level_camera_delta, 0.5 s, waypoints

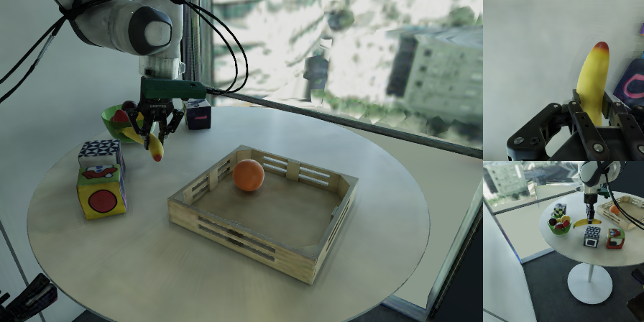R -210 368 725, -14 99 -9, -85 -17 -51, 31. Camera 432, 1 49 87, 100 -2 0

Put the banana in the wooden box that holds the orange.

R600450420500500500469
